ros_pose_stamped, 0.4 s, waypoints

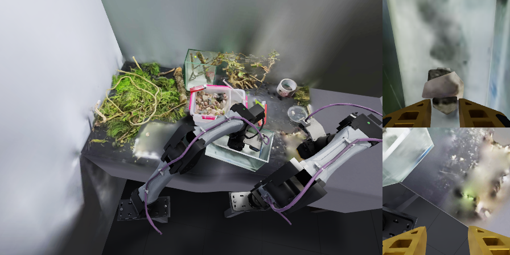R 139 -387 218, 26 10 -96, 35 -94 0, 32. L 227 -182 80, -6 -15 -99, -91 41 0, 21. Camera -104 45 891, 47 -3 -88, -7 -100 0
right_pose: {position: {x: 0.1390, y: -0.3869, z: 0.2180}, orientation: {x: -0.974, y: -0.176, z: -0.138, w: 0.024}}
right_gripper: {position: 0.0325}
left_pose: {position: {x: 0.2268, y: -0.1816, z: 0.0803}, orientation: {x: 0.541, y: -0.837, z: 0.046, w: 0.067}}
left_gripper: {position: 0.0206}

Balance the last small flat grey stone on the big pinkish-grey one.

right_pose: {position: {x: 0.1392, y: -0.3867, z: 0.2178}, orientation: {x: -0.974, y: -0.176, z: -0.138, w: 0.025}}
right_gripper: {position: 0.0323}
left_pose: {position: {x: 0.2254, y: -0.1816, z: 0.0697}, orientation: {x: 0.539, y: -0.839, z: 0.041, w: 0.066}}
left_gripper: {position: 0.0165}
